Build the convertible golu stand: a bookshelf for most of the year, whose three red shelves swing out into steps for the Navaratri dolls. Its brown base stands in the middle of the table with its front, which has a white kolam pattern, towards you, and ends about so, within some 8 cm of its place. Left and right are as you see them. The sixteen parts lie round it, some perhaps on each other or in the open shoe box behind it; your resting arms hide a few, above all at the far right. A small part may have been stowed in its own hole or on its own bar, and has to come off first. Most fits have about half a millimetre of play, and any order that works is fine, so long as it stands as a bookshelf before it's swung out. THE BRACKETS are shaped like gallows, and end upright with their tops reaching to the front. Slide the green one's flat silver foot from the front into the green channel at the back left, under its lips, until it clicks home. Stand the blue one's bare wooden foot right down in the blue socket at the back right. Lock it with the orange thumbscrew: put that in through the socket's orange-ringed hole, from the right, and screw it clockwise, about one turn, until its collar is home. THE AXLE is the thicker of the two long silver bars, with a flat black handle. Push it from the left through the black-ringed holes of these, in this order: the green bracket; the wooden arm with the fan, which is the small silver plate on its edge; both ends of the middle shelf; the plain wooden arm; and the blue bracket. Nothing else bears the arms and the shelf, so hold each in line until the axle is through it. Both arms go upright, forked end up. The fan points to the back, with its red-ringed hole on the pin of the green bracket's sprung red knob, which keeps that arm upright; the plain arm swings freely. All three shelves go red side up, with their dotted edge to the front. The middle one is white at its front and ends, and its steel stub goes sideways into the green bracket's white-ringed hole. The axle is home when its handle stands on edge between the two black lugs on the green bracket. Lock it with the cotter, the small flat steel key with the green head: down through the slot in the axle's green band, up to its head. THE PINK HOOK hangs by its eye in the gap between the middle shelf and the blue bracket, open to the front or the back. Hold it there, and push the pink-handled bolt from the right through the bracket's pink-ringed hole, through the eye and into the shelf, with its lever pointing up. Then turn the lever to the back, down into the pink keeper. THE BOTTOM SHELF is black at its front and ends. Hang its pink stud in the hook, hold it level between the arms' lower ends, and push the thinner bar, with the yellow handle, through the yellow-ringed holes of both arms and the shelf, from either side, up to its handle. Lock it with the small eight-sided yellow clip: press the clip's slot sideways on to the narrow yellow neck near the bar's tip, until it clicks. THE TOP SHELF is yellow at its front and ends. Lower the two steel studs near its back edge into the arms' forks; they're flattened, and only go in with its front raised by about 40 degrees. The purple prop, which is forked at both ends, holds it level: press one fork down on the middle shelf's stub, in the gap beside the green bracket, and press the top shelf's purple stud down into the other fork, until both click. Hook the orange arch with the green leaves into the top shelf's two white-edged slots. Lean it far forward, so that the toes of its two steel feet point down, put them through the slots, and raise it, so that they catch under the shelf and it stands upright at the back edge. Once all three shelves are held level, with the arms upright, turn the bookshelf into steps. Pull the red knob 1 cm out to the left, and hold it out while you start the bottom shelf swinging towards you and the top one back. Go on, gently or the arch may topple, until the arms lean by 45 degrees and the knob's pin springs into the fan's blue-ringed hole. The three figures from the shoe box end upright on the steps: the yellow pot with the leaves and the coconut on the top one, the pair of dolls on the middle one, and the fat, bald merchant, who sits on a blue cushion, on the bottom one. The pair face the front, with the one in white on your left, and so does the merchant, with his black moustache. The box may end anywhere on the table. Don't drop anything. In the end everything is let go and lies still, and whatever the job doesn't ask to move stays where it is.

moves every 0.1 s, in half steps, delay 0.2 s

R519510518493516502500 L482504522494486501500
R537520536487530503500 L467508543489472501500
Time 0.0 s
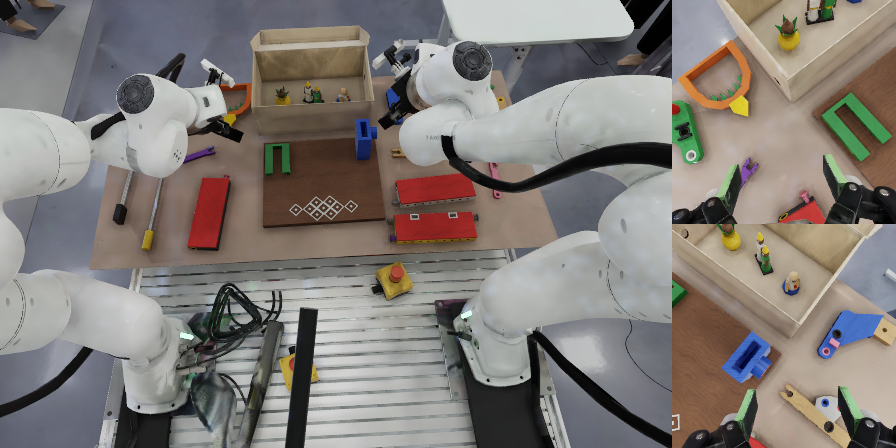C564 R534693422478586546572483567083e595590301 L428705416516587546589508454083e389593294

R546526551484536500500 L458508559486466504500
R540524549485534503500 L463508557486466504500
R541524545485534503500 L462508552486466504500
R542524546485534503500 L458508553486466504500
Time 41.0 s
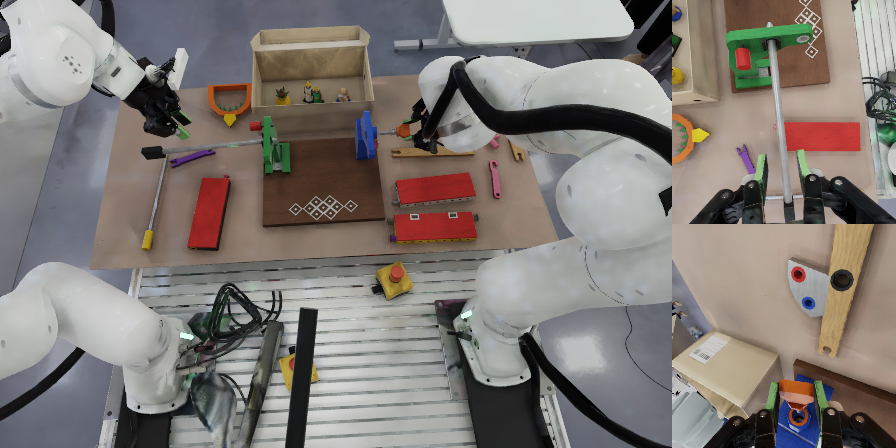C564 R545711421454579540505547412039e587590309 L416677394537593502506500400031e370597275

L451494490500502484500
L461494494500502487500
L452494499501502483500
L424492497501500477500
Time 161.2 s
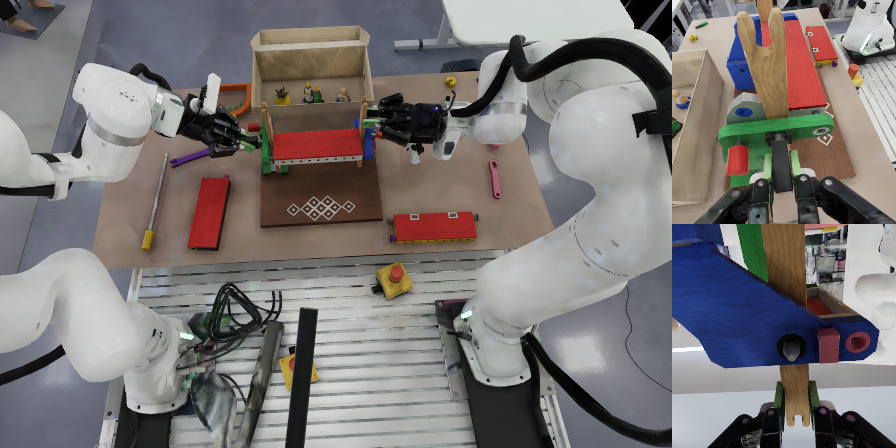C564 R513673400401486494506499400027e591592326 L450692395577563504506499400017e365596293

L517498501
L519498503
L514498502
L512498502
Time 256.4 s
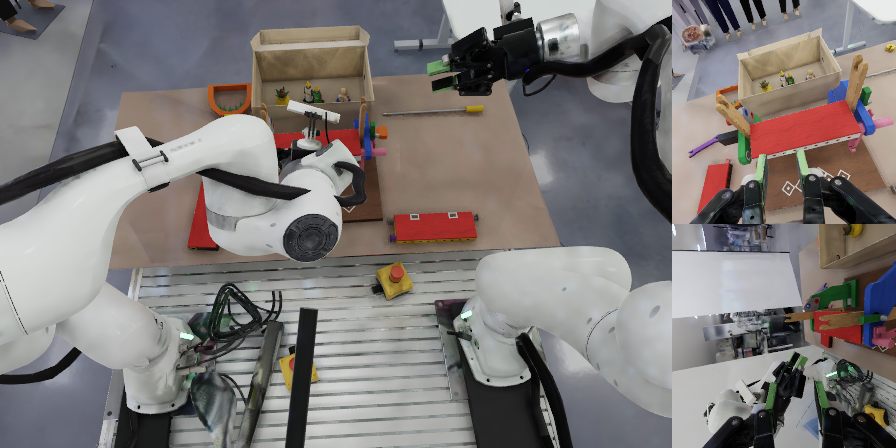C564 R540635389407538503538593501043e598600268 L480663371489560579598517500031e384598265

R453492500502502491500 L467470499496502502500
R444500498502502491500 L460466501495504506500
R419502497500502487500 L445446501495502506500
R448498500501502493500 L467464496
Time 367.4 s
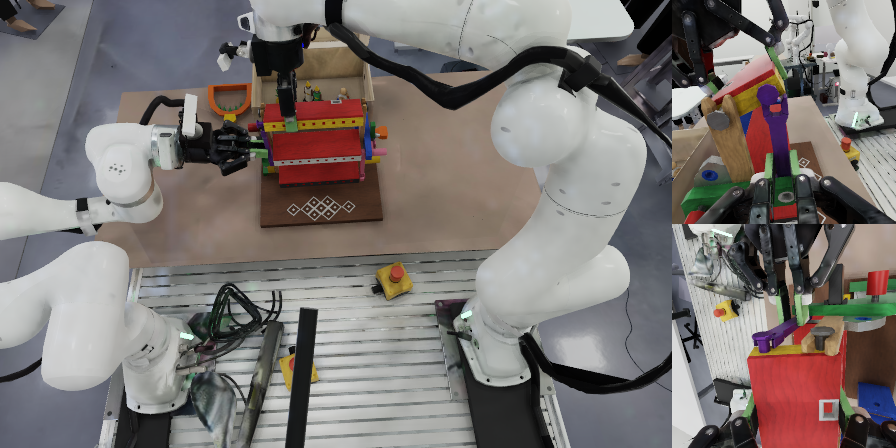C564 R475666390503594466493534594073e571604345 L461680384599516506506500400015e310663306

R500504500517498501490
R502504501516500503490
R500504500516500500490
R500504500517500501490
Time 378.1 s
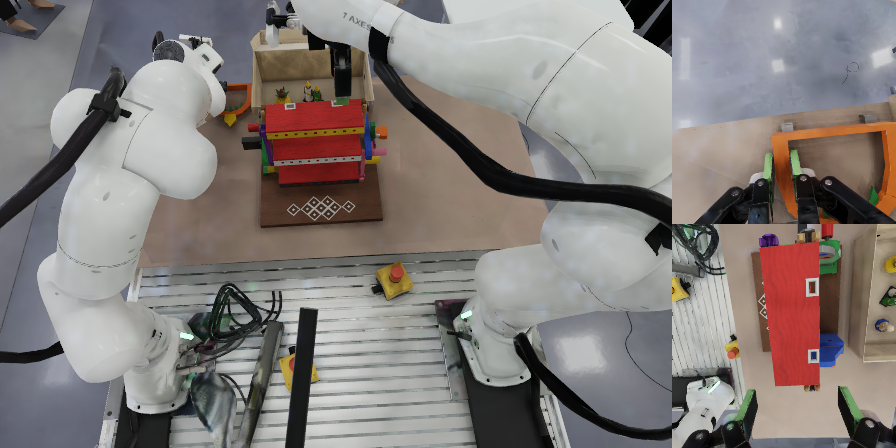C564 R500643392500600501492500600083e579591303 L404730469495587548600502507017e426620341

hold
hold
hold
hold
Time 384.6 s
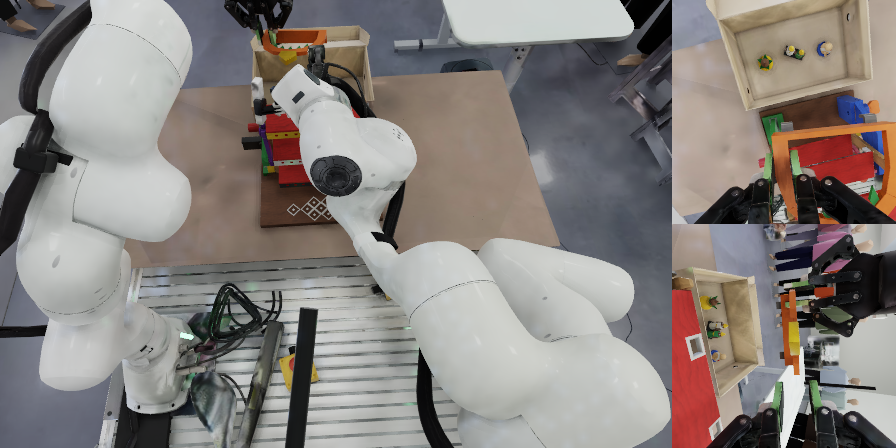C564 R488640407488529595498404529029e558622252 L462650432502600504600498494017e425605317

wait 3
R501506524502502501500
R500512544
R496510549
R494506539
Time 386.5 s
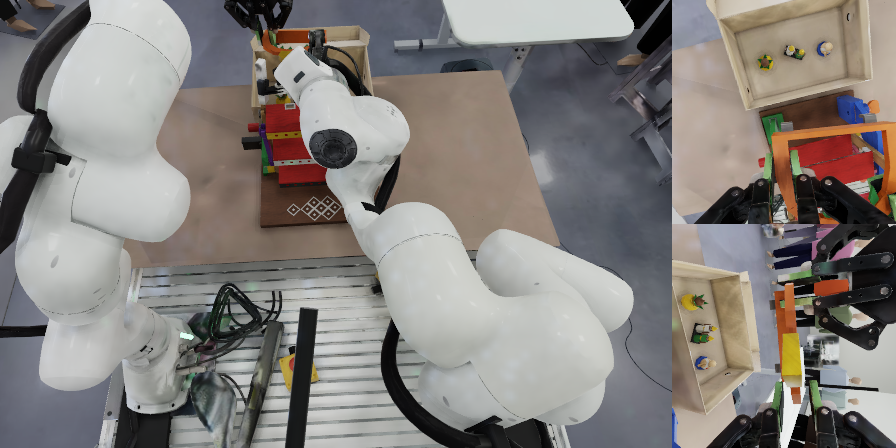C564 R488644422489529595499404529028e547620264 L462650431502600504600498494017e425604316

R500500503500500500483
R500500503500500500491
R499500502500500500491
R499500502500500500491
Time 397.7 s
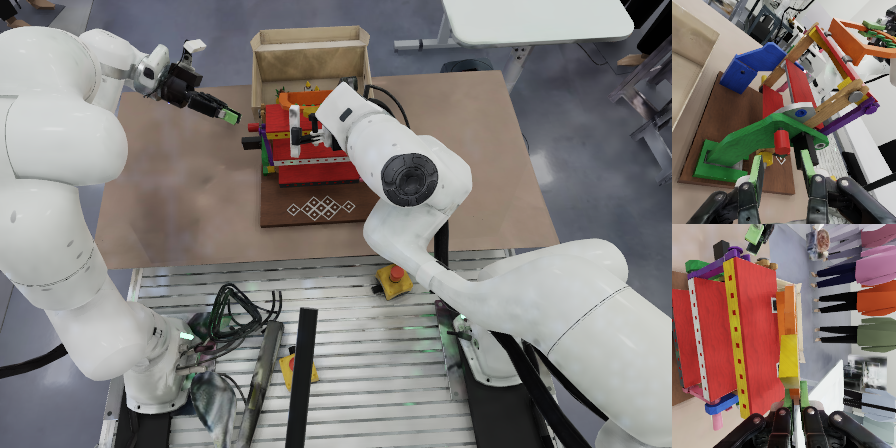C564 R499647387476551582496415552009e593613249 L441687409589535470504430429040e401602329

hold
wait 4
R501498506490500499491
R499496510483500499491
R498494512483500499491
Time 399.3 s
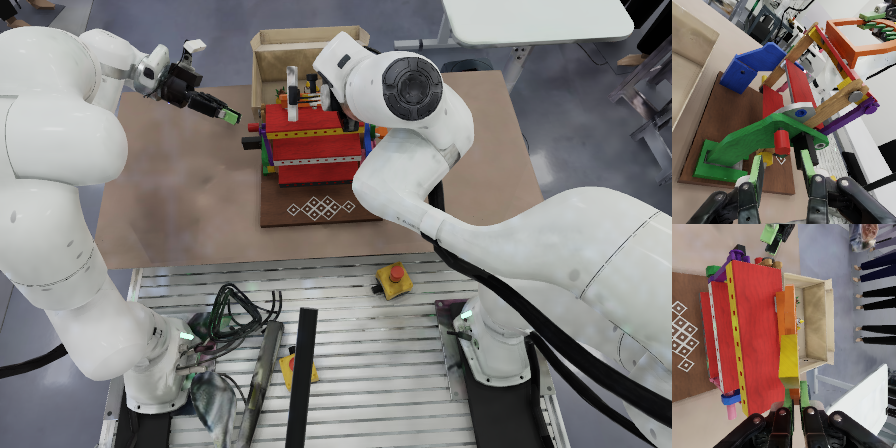C564 R499645391476572565495432573009e597602264 L441687409589535470504430429040e401602329

R499496510484500497491
R498496512483500499491
R498498509483500499491
R499498510483500499491
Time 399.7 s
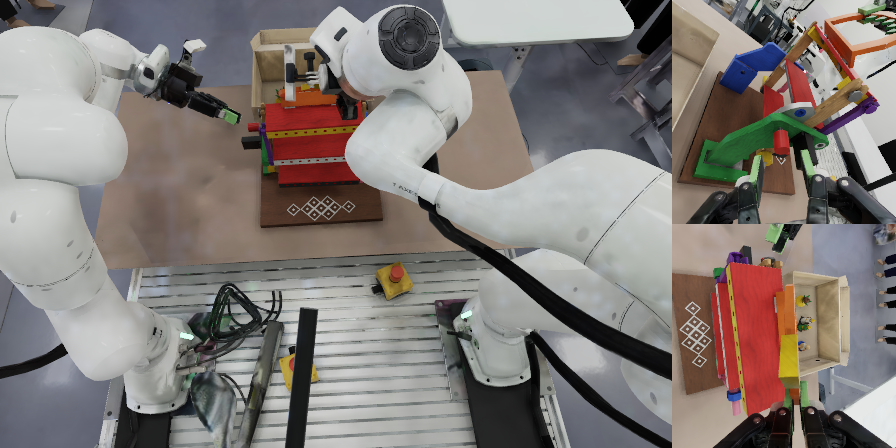C564 R499644393477580556494442581009e596598271 L441687409589535470504430429040e401602329

R498498512483500499491
R499498510481500497491
R499500510483500499491
R497500513483500499491
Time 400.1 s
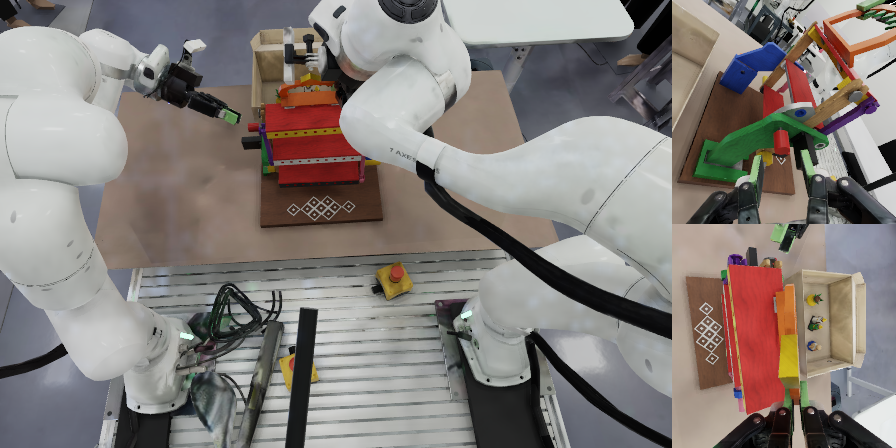C564 R499644395478586546494452587009e594595278 L441687409589535470504430429040e401602329

R499500510483500499491
R498502509484500497491
R500502513484500497491
R499502510481500497491
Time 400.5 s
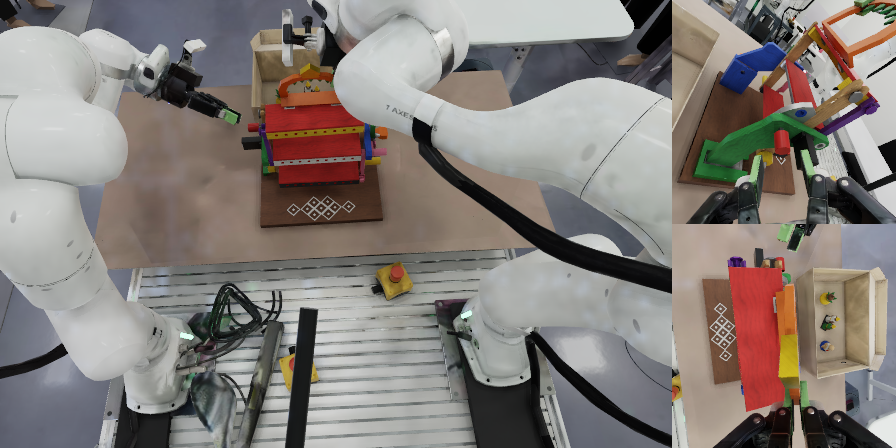C564 R498644397479591535493463593009e592593285 L441687409589535470504430429040e401602329

R499502510483500499491
R498504514483500499491
R499504510481500497491
R499504510481500497491
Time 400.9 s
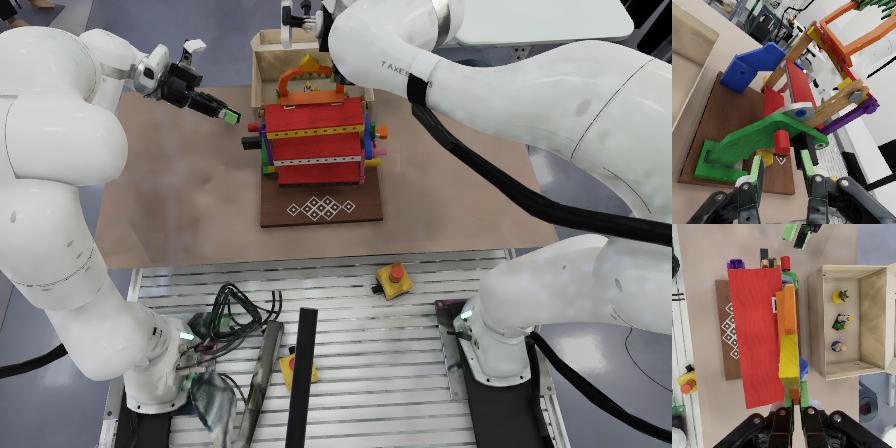C564 R498644400480595524493474596009e590591293 L441687409589535470504430429040e401602329

R500504513481500497491
R499504510481500497491
R499504507481500497491
R498506512481500497491
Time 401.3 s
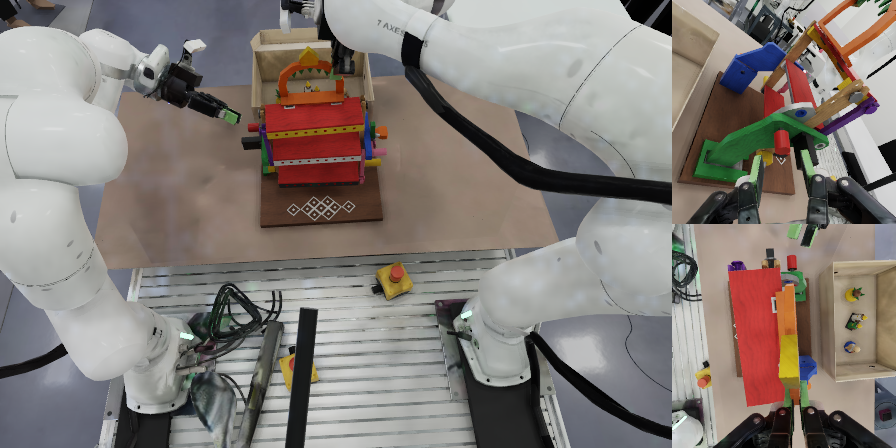C564 R498644402481597511492487599009e587590302 L441687409589535470504430429040e401602329

R499506510478500498491
R499506510480500496491
R499504507488500498491
hold
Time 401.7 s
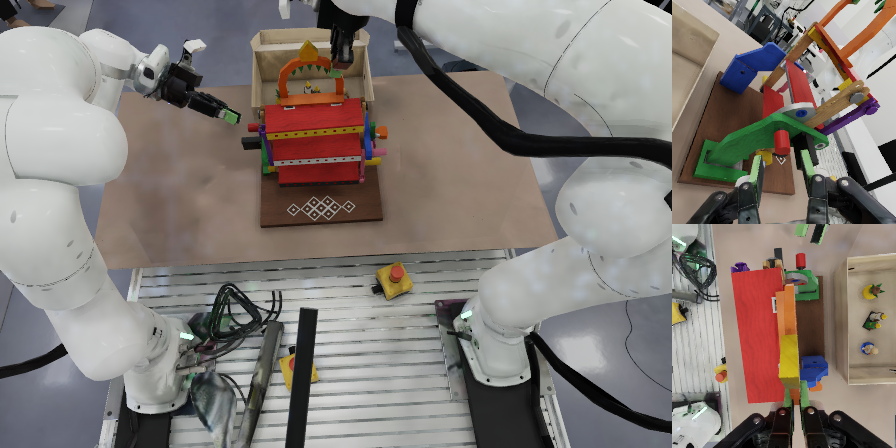C564 R498644404482598497492501600009e584590311 L441687409589535470504430429040e401602329

R502502494
R503502497
hold
hold
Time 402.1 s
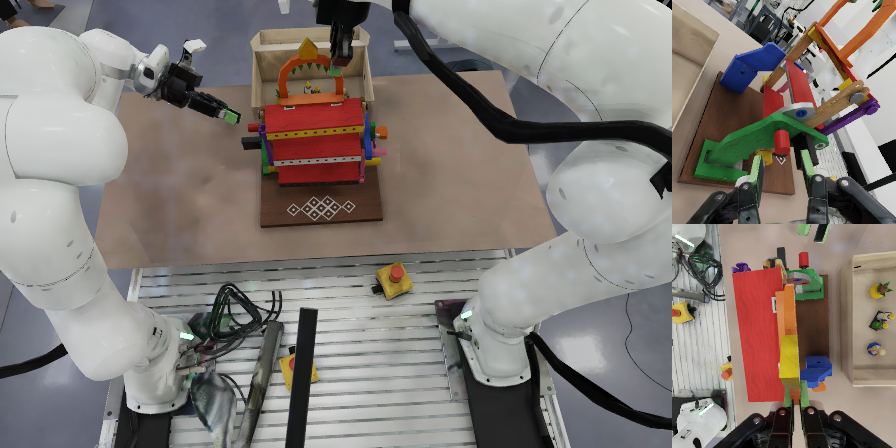C564 R498645405482598494492505600009e583591314 L441687409589535470504430429040e401602329

hold
R500502500
hold
R500502500500498500514
R500502500500498500512
R500502500500500500512
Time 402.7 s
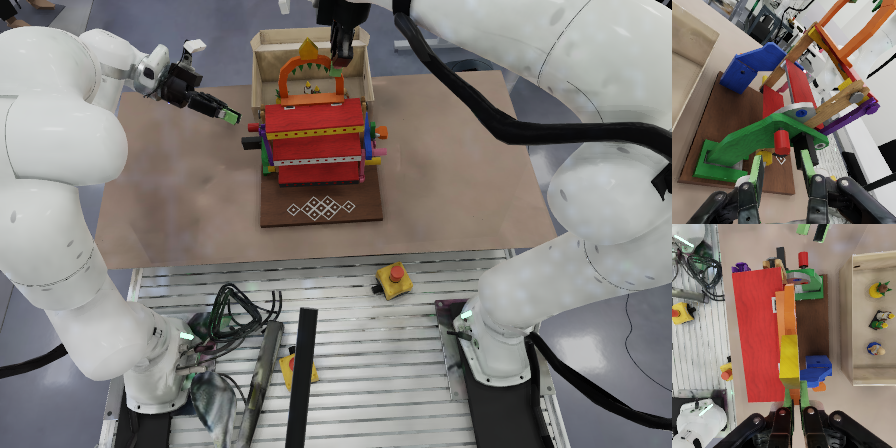C564 R498645405482598494492504600009e583591314 L441687409589535470504430429040e401602329

R497496503
R499494502
hold
hold
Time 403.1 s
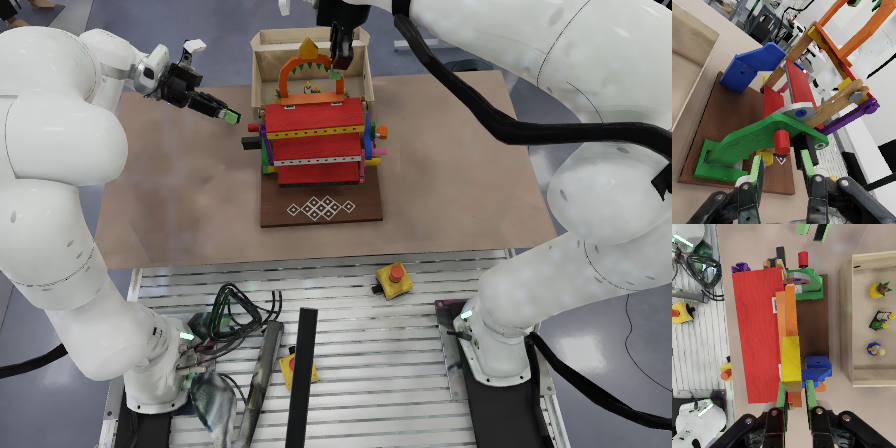C564 R498645405482598494492504600021e583591314 L441687409589535470504430429040e401602329

hold
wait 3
R507474501 L477520499513500503505
R512446502 L454542498526502506505
R512450502 L461536496520500507500
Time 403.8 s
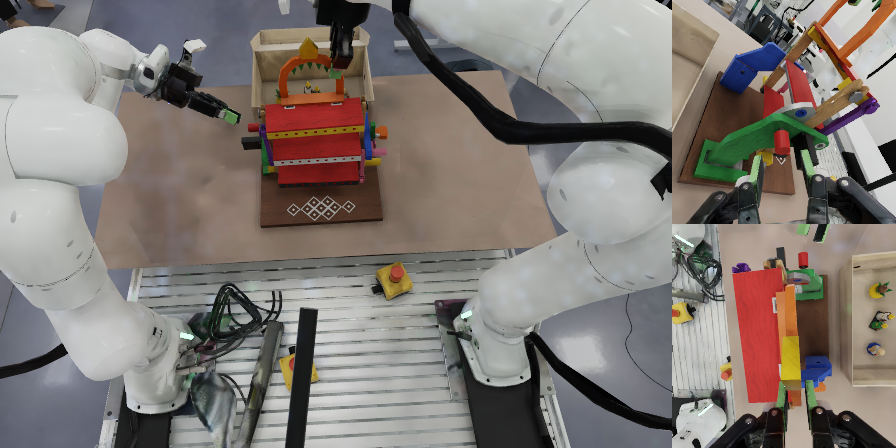C564 R498644405482598494492504600021e583591314 L440687409588536470504431428041e401602329

R531494500494502510500 L471526497517500504500
R553532502490506518500 L470532501523502506500
R564532504492506522500 L464538496523502506500
R554528495495506519500 L480530496522502505507
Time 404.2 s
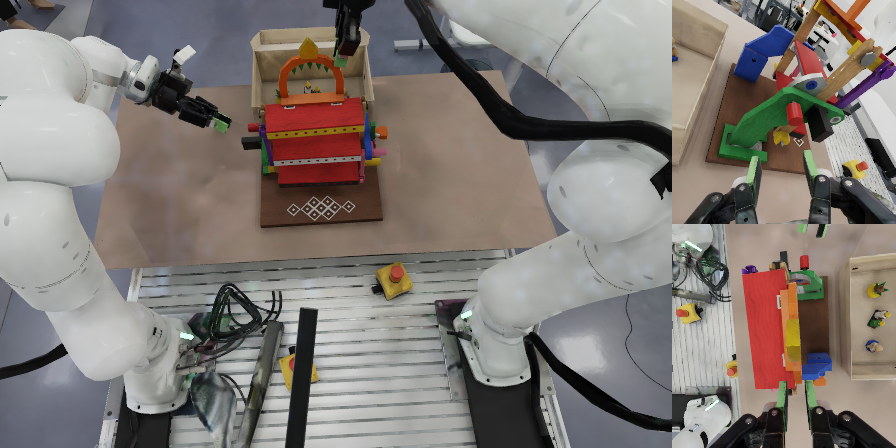C564 R502639405478597492493507600021e584591313 L432695409586544476506443418045e399601328

R546536494493506520500 L494526501522502505507
R560546500492506522500 L499532502522502508505
R538528498496504515500 L497522497515500504500e482492485
R534526494497504513505 L517516498515500504500e480488478
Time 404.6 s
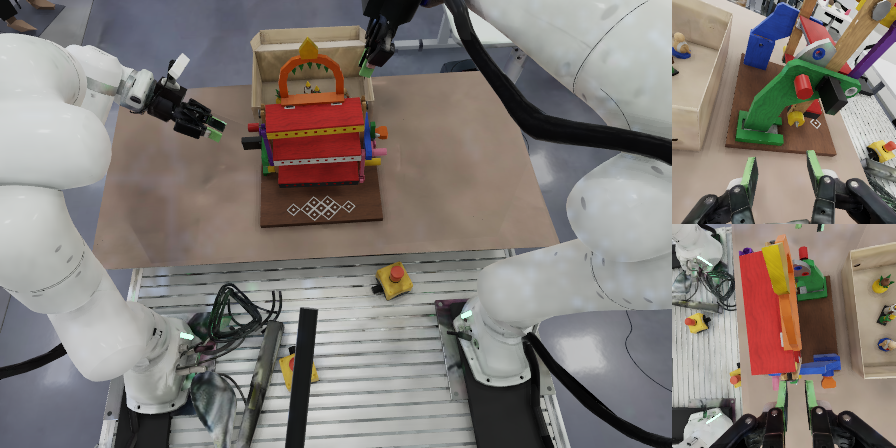C564 R514646405464592487497512599021e589590306 L428701409584551482507458410052e397600325

R539532496494506516505 L536518501519500505500
R564546498492508522500 L550530503522500508500
R540528499496504515500 L533520501513500503500
R531524494497504513500 L526516503514500502507
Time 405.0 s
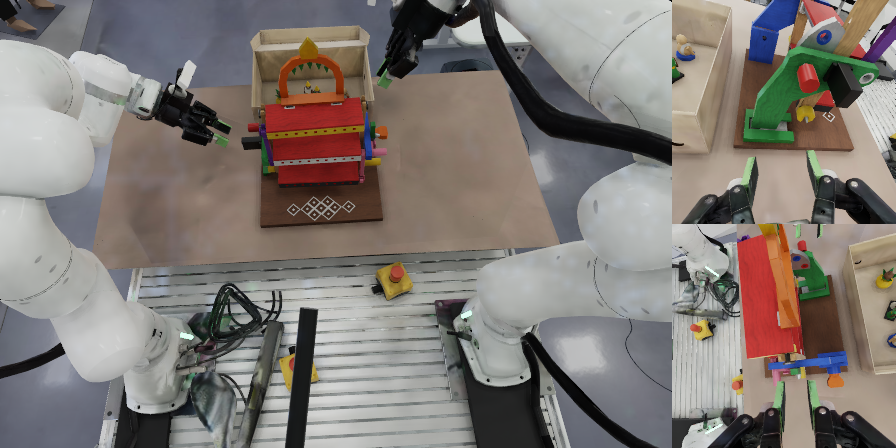C564 R524652405453587484499517599026e591590302 L432706410582557488507470405052e394598322

R542530496494506516500 L530518504520502504507
R564544498492506522500 L548528501523500506505
R538528498496504515500 L534518500515500504500
R529522496496504515500 L526516503513500503500
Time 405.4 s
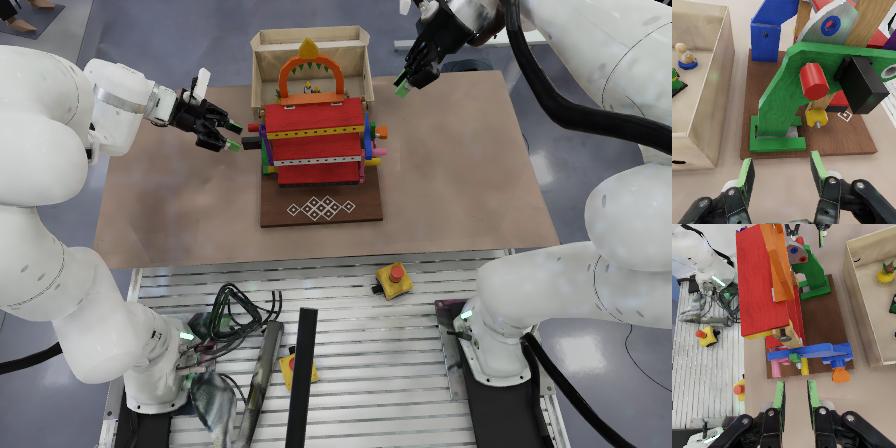C564 R533659405443581483501521598026e593590300 L439710411580560495507482402059e394597319

R541530498494506516500 L532518506517502504500
R564546498492506522500 L549530504522500505500
R538528498496502515500 L534520500513498503500
R526528501494504516506 L520518501506498502500
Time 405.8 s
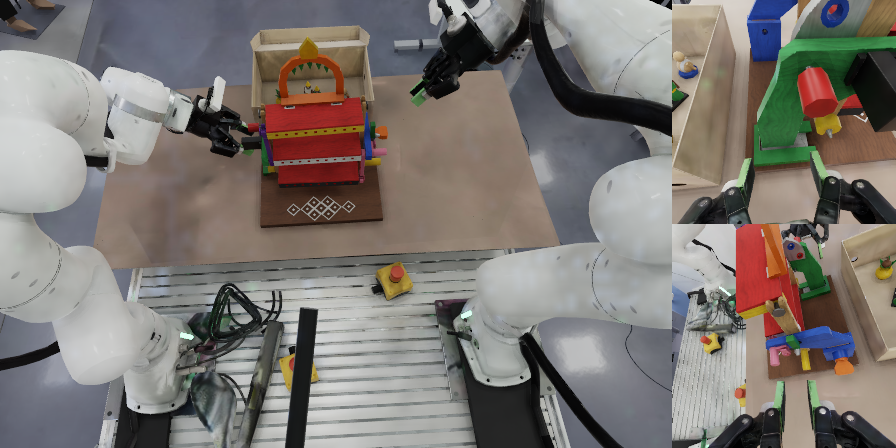C564 R542665405434573482502526597026e595590301 L446714411578563501506494400059e395597318

R534538497492506519506 L520518504
R549552497491508524505 L531526503504500501500
R515558497492506522500 L530526504
R478556495492506522500 L523520504
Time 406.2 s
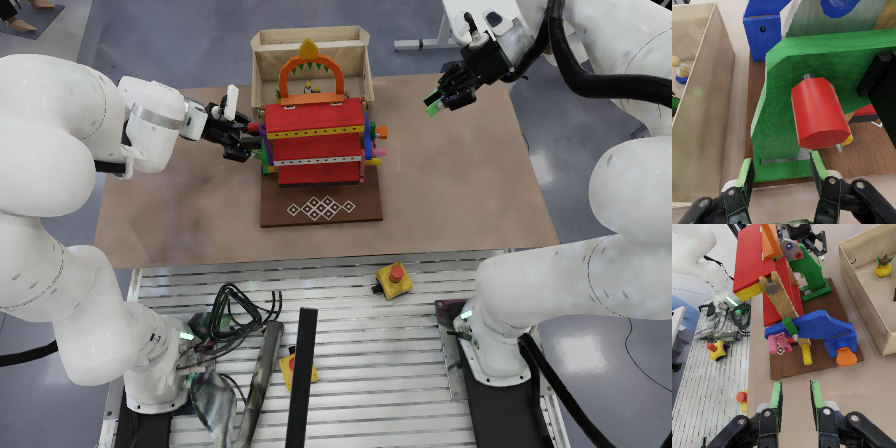C564 R550673405424562481502532595033e596590305 L452718411577564504506499400059e398597319

R471564491492506522500 L520518504
R475564495493508520500 L514512502
R470558496492508519500 L504506501
R461560494492508519500
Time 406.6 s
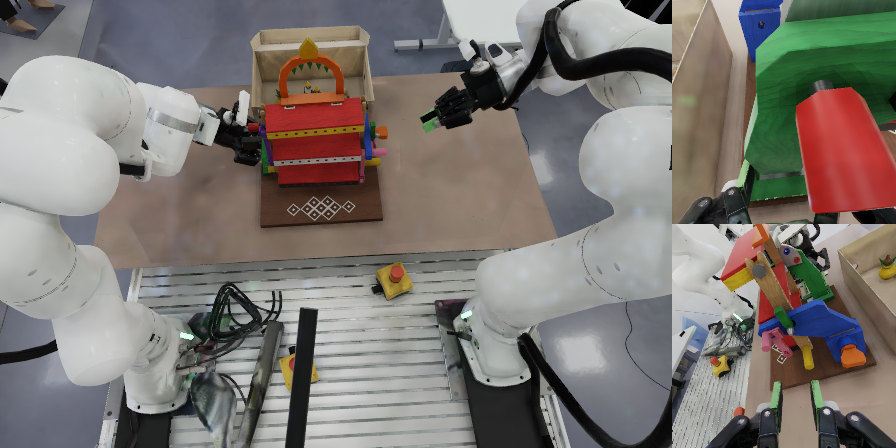C564 R548685403415548481500538593033e596590315 L457722412577564505506500400059e404599321

R476542498497504513500
R477540496497504513505
R470542496493506518505
R462562492491508521500
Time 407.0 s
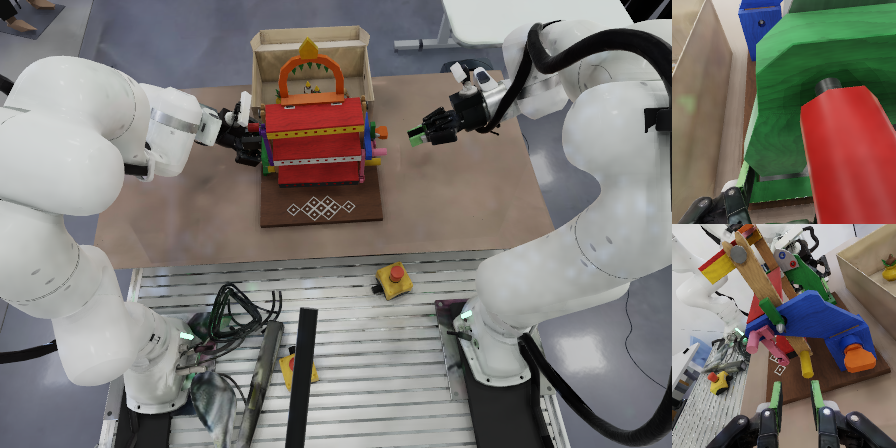C564 R542695402409537482499542591033e595592326 L457722412577564505507500400059e405599321

R477550496494504513500
R483526499498504509500
R483518499498504509500
R481532495497504510500
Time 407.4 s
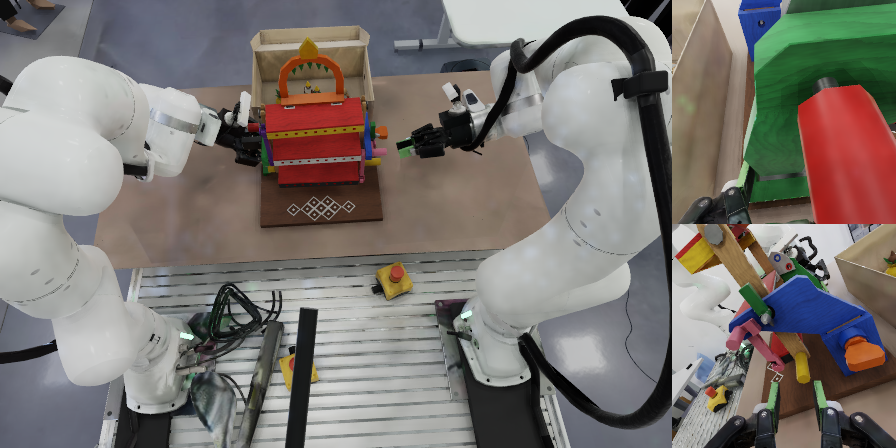C564 R537705401405525484497547588038e593596337 L457722412577564505507500400059e405599321

R485532496496502507500
R490518499498502506500
R491510498
R491514498499502504500
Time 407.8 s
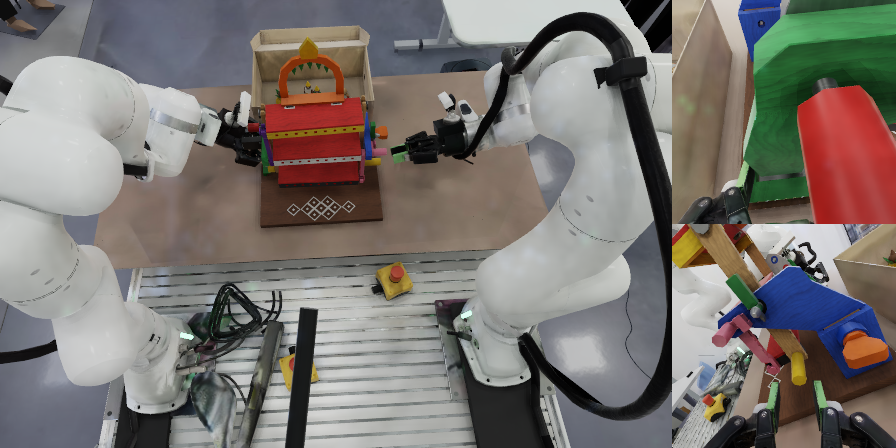C564 R533710401403519485496549587038e592599343 L457722412577564505507500400059e405599321

R493516499499502504500e486510520
R493514499498502506500e486512520
R493514499
R496508499
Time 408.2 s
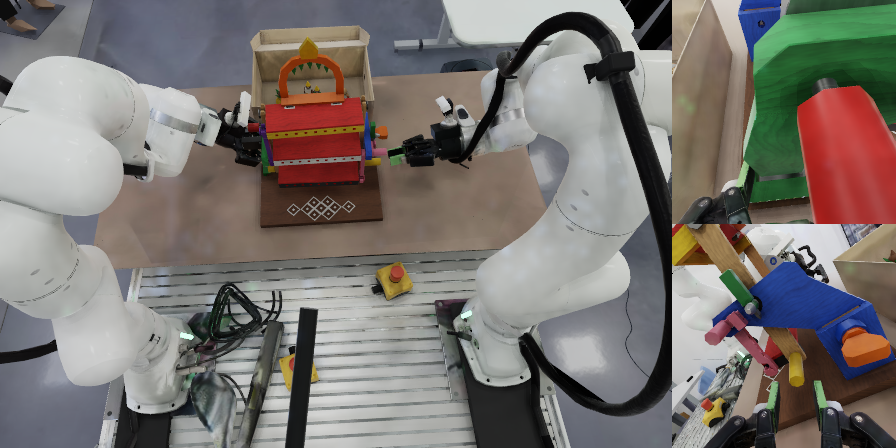C564 R532712400402516486496550587038e591600346 L457722412577564505507500400059e405599321

hold
hold
hold
hold
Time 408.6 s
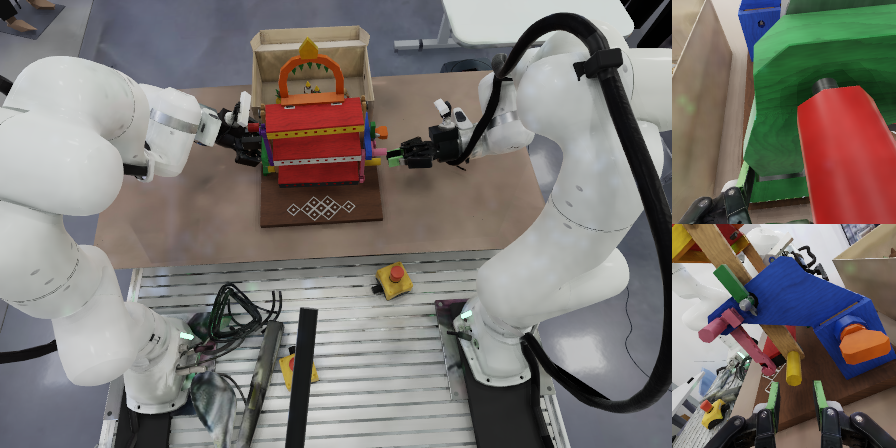C564 R531713400402515486495550586038e589601348 L457722412577564505507500400059e405599321

L499500507
L500500513
L500500513
L501502508
L498502509
L498502512
L498502514
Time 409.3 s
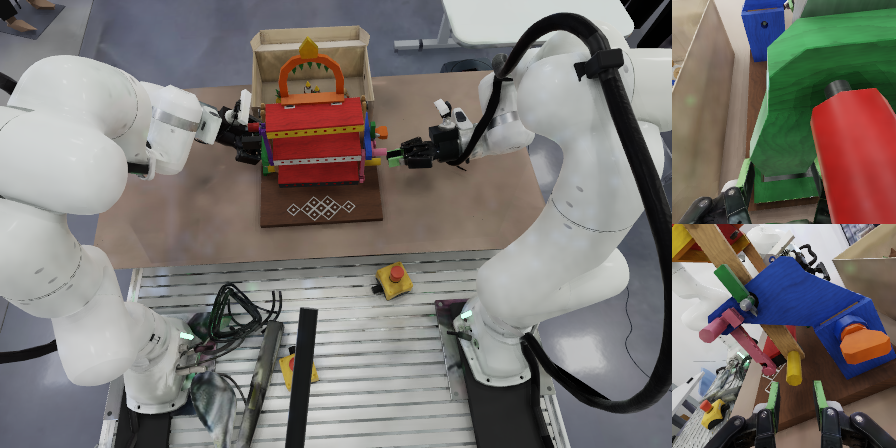C564 R531713400402515486495550587038e589601348 L457722413577564505506501400059e406600322

L498502514
L497500516
L500500500500500500500
hold
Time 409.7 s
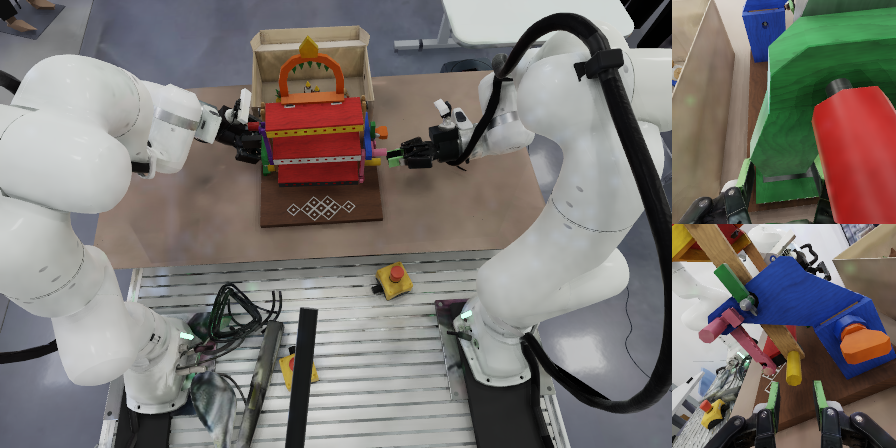C564 R531713400402515486495550587038e589601348 L457722414577563505506500400059e406600322

hold
hold
hold
hold
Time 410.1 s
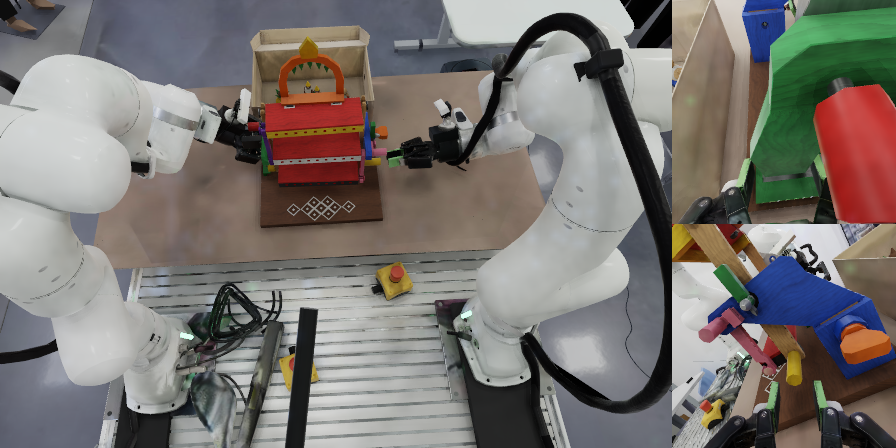C564 R531713400402515486495550587038e589601348 L457722414577563505506500400059e405600322

L487490497
L475478492
L452462492496500499500
L442456491494500498500
L437458492483500496500
L439462488472500493500
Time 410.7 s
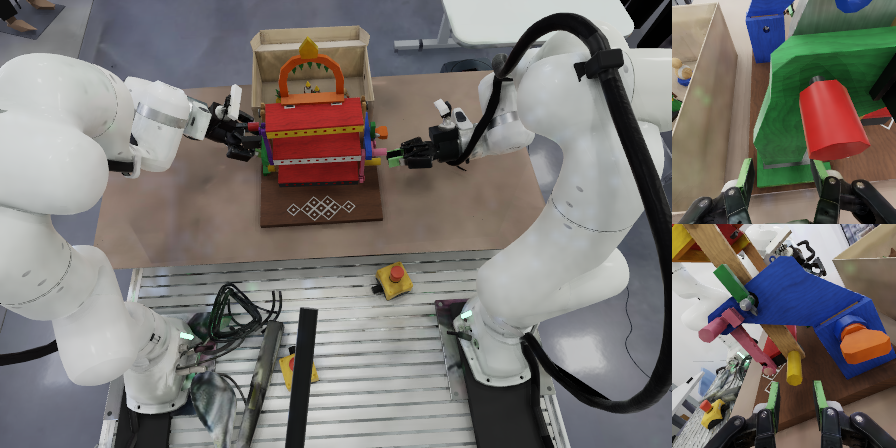C564 R531713400402515486495550587038e589601348 L451717413577563505507499400059e400598320

L457476493478502495500
L456476497478500495500
L452476492470498496500
L455478494478500495500
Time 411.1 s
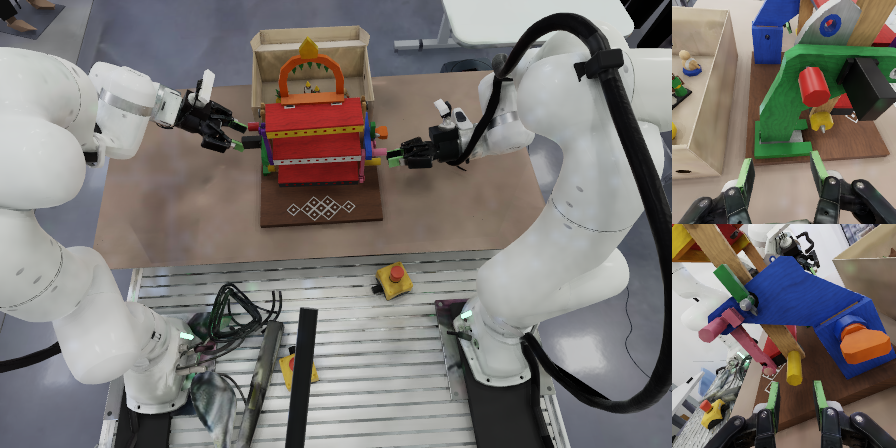C564 R531713400402515486495550587038e589601348 L440709412580559497507484401059e394597319

L453474494478500495492
L455476491471498494492
L457478495478502495494
L486472498478502495500e503510521
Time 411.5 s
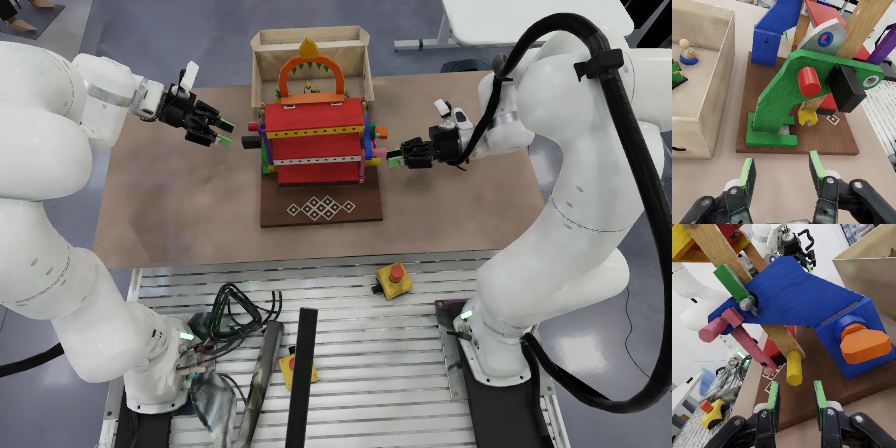C564 R531713400402515486495550587038e589601348 L431704410583555488508467406054e394598322

L521468494470498496500e501506514
L534452497465498492494
L543448499465498492494
L560454500464498491493
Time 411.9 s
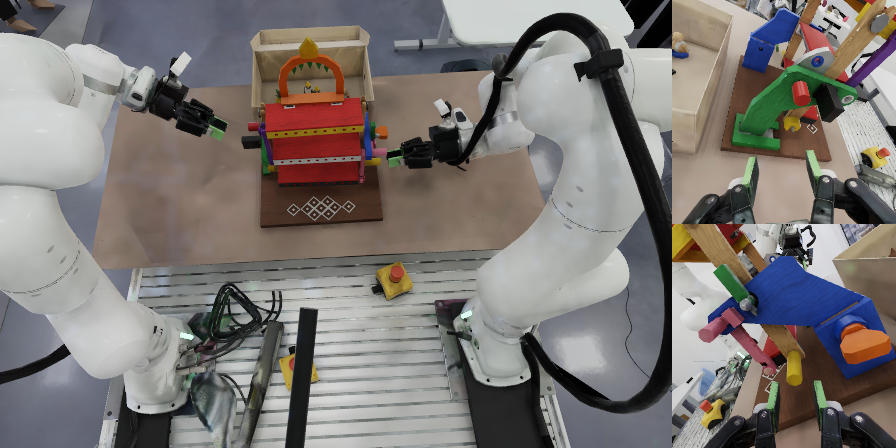C564 R531713400402515486495550587038e589601348 L430697409586547479507449414050e396600326

L560456500465498492500
L528472500481498495500
L504492501
L496502499
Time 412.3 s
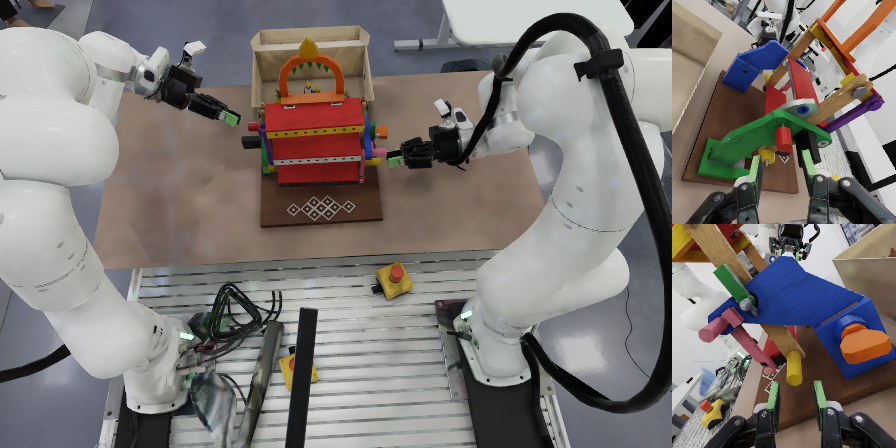C564 R531713400402515486495550587038e589601348 L441687409589536471505430429042e399601328

hold
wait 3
R481500497500502500500 L515506492497502500500
R467502496 L529512487
R461502494502502501500 L532514487
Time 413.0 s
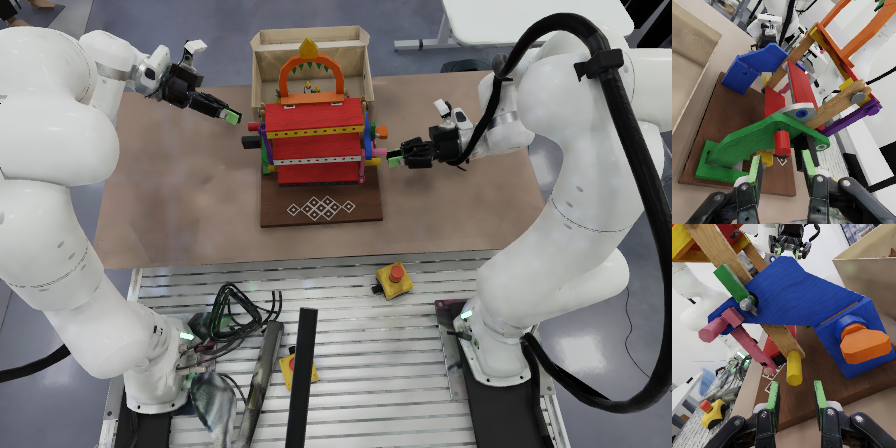C564 R531713400402515487496550587038e589601348 L442687409589535471505429429042e399601328

R471502497 L524510494
R483502499 L515504494
R484504497 L517506496
R483502499 L515508497
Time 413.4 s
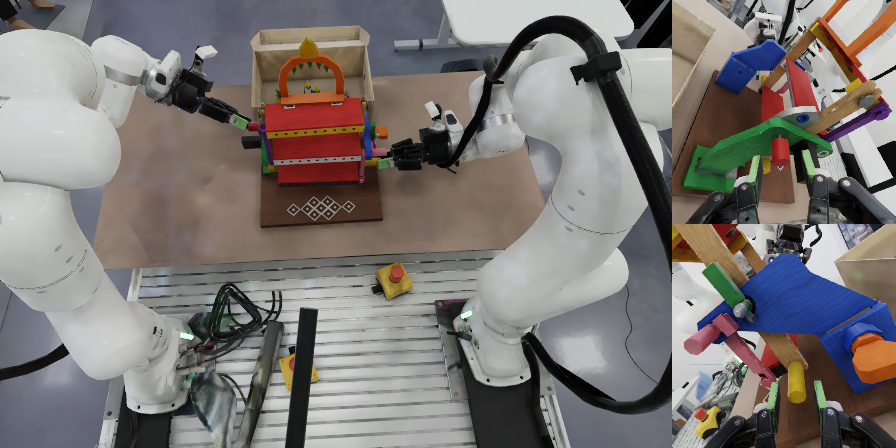C564 R524713399402514488496549587038e587601347 L447689406588535469504429430042e400601328

R486502498 L513506497
R486502498 L513504497
R486504498 L514504496
R487504500 L513506497
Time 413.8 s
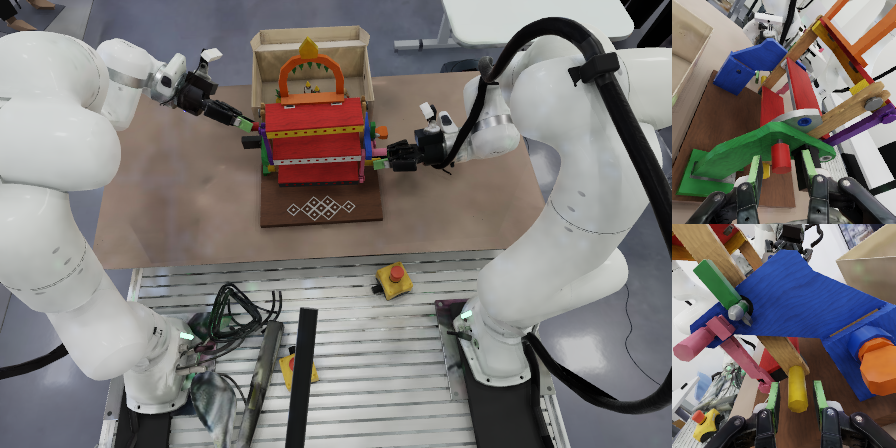C564 R521714399402514488496549587038e586601347 L449690406588535469504429430042e400601327

R494502501500502500463 L506504499500500500460
R499502502500502500463 L502500501500500500460
R500502500500500500465 L500500503500500500461
R500500500500500500475 L502500501500500500470
